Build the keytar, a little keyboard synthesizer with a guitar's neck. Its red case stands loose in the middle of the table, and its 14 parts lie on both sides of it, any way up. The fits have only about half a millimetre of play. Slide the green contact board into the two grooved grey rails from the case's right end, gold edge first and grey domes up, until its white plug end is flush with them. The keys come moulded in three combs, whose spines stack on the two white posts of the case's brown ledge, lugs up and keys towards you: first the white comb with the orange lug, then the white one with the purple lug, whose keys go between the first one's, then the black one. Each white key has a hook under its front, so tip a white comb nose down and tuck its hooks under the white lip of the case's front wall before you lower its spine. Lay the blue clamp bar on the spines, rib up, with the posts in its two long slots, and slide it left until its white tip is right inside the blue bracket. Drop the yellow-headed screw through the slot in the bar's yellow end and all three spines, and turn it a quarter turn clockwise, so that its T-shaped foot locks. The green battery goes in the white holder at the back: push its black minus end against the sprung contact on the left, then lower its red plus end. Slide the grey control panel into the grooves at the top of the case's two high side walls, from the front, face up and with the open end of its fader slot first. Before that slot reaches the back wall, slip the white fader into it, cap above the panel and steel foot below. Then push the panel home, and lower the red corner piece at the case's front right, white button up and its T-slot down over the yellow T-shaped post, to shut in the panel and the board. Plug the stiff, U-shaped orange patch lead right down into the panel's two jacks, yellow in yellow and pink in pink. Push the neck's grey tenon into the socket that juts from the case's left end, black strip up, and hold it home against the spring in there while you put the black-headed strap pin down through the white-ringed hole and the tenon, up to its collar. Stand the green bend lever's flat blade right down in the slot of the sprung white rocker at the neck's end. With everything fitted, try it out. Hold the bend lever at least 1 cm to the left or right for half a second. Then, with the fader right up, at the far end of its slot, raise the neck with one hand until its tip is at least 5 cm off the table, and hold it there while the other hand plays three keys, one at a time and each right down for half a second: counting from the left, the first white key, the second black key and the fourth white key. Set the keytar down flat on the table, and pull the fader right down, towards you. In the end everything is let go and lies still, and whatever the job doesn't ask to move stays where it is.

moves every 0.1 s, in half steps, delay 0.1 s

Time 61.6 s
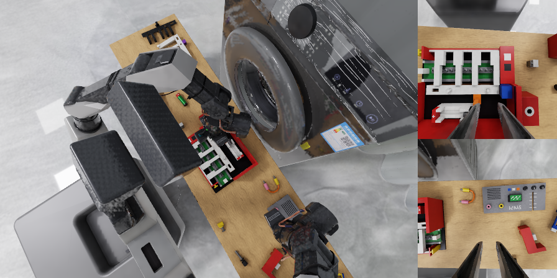C577 R550673221500600500551500414015 L503687299497600500444499583021

L450478532501496498500
L434472538501494498500
L462478525
L472480539505486496500
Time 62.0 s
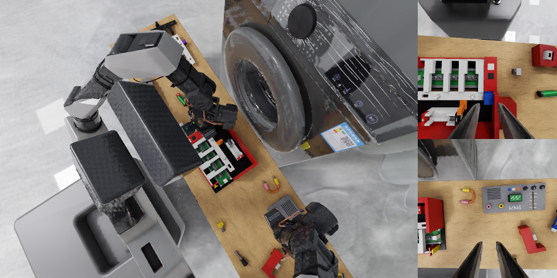C577 R550673221500600500551500414015 L492683304498600500443499582021

L473482556509476494500
L471482560509476494500
L474480562510474492500
L475482567510470492500
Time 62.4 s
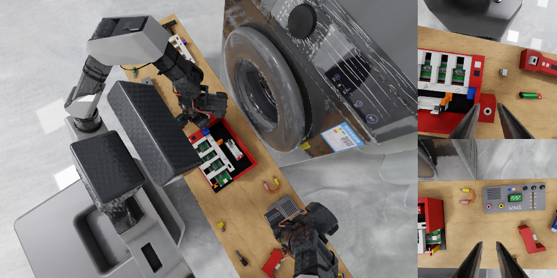C577 R550673221500600500551500414015 L488680313500600505432496573021

L482486553508478495500
L484486554509476494505
L480488563510470492505
L481490555509476494500
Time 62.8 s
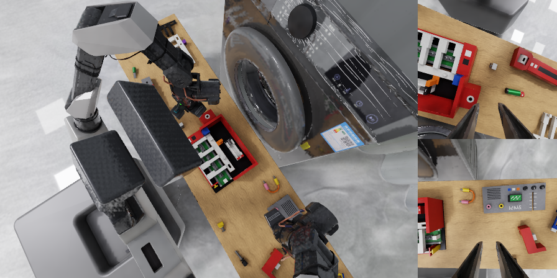C577 R550673221500600500551500414015 L484678323502599512420495560024

L483490556510476492506
L480492563510470492506
L482494553508476495500
L486494555509476494506
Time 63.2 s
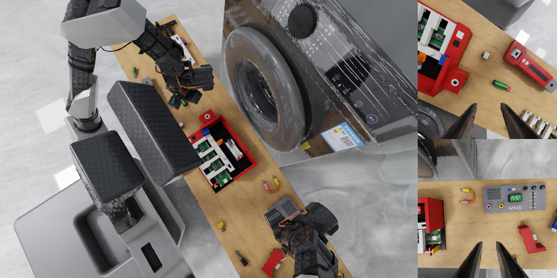C577 R550673221500600500551500414015 L480677334503598518411495544031

L483496566513470492506
L486498555510476495500
L487500553509476494500
L485504567510470492500
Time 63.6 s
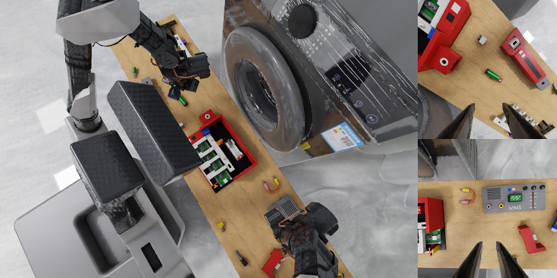C577 R550673221500600500551500414015 L477677344503597525404496529036

L487502553509476494500
L488504554510476495500
L487508563512470493500
L488508554510476495500
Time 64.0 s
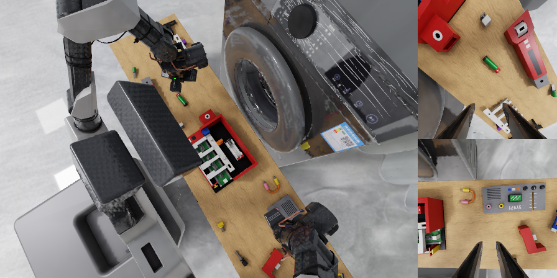C577 R550673221500600500551500414015 L475677355502595532401499511036

L488514552509478497500
L490518563510470495500
L489514553508476495500
L491518554508478495500
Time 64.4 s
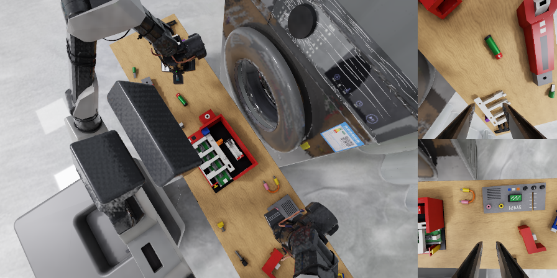C577 R550673221500600500551500414015 L472681366498592538400501492036

L493520565512472493500
L494518553510476495500
L494522553509476497500
L494524563512472493500
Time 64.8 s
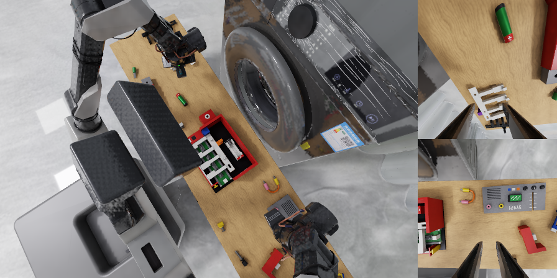C577 R550673221500600500551500414015 L471684375495590543403505478036

L494520556509478494500
L493524551508478495500
L497522555509474494500
L497524555509476497500
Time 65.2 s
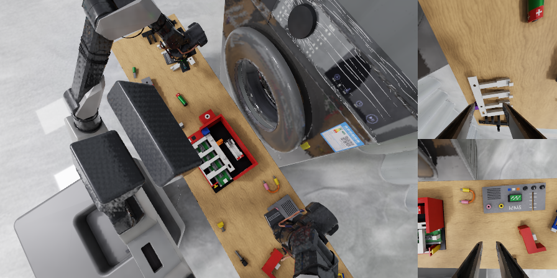C577 R550673221500600500551500414015 L470688386491588547409512460036

L497514534506488499500
L511514517504494498500
L520514510504494498500
L522516507
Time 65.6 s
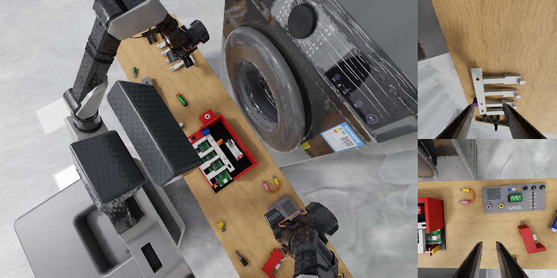C577 R550673221500600500551500414015 L471691391488586550412515454036

L519516503500496500500
L517512504
L516510505501498498500
L512510503
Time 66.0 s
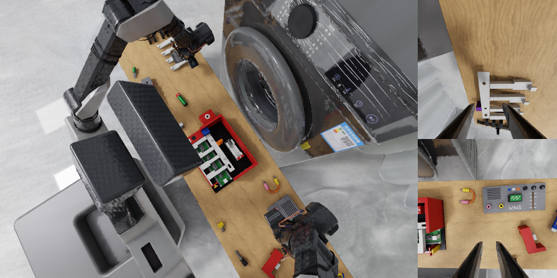C577 R550673221500600500551500414015 L475694392487586550414515452036

L512508503501498498500
L512508503503496499500
L509504501
L504504501
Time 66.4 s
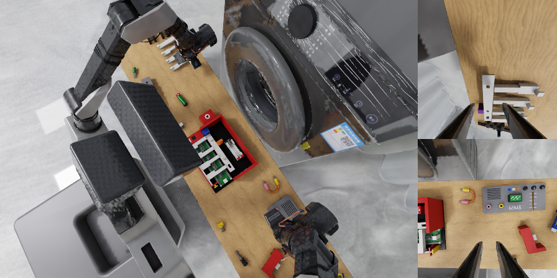C577 R550673221500600500551500414015 L477695392487585551415516450036

hold
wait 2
L496510514499502502500
L491520525498504503500
L489518521
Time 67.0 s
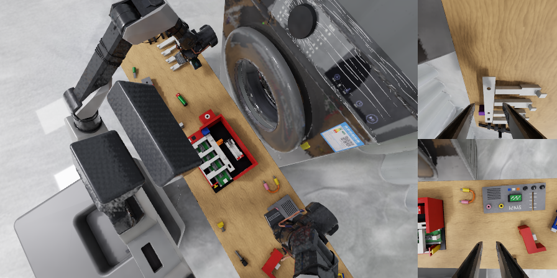C577 R550673221500600500551500414015 L476697394486585550413514452036

L491520518
L497520515
L495520516
L494518513
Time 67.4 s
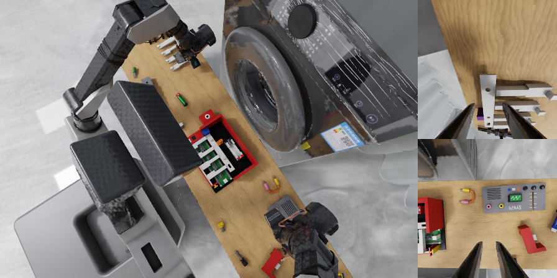C577 R550673221500600500551500414015 L475700396486585550413514452036

L498514511
L498514511
L499512509
L498510511
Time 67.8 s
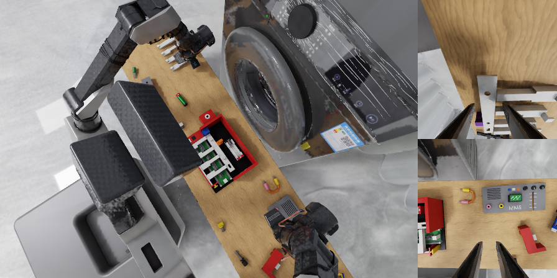C577 R550673221500600500551500414015 L474703398485585550413514452036

L499508509
L500506507500498500496
L499502504
hold
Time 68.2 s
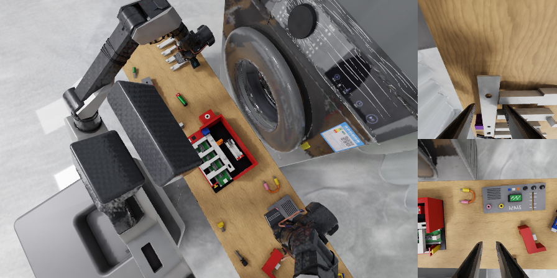C577 R550673221500600500551500414015 L475704399486585550414514452033

hold
hold
hold
L499500502501500498475
L500500500501500498475
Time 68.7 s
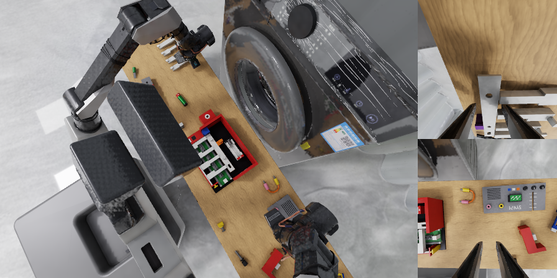C577 R550673221500600500551500414015 L475704399485585550414514451022

L500500500500500500487
L500500500500500500488
L500500500500500500488
L500500500500500500488
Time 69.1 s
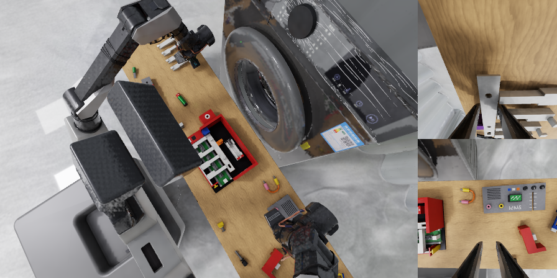C577 R550673221500600500551500414015 L475704399486585550414514451020

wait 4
R487490516511496502500 L502470497
R474478529519494503500 L506440494499502497490
R468470534524492504500 L512418496501502496490
R469468537527492503500 L532430480498504484490
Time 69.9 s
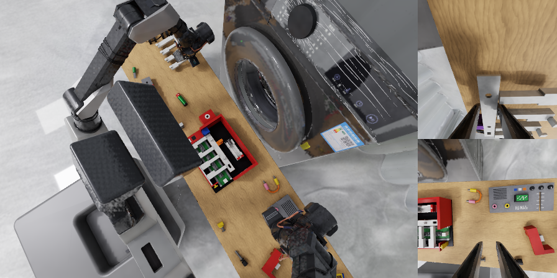C577 R546670225497599511554511416015 L474696398486586549414514451020

R467468536528492504500 L548454460494506477490
R469470532524492504500 L549470451492506476490
R469468532524492504505 L551476447491508477490
R466468537528492504505 L552476446492508476490
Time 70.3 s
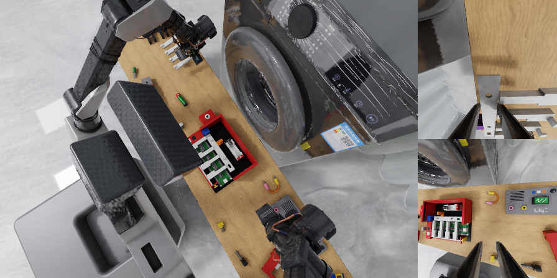C577 R540664232492596528557527423017 L482690390500590544415524452020

R469470532524494504500 L548478448492508476490
R469470532524494504500 L545476446491508477490
R467468536527492503500 L544474443489508476490
R468472531524492504500 L544474443489508476490
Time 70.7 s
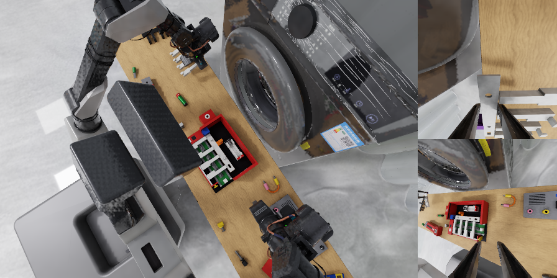C577 R533658239488589544559542431020 L491686380517591537418534454020

R468470531526492505505 L540472442488508478490
R465470535527492506505 L540470438488508478490
R468472531524494504500 L538470441488508478490
R468472531524492504500 L535468439488510478490
